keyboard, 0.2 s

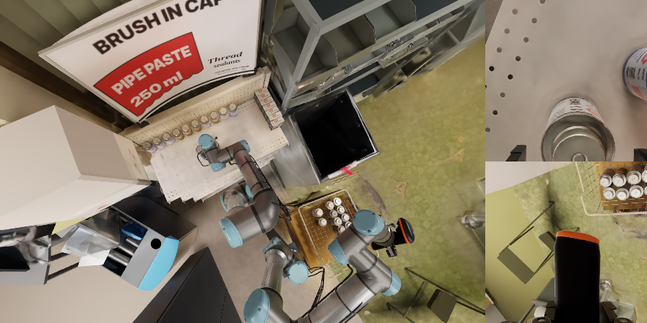R 580 847 -188, 66 67 -33, -5 48 88, 40. L -172 1271 276, 6 100 7, -76 0 65, 88. Camera 1365, -1 99 16, 100 1 0

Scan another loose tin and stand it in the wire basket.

R> x39 L> d1 f5 s1 k1 j1
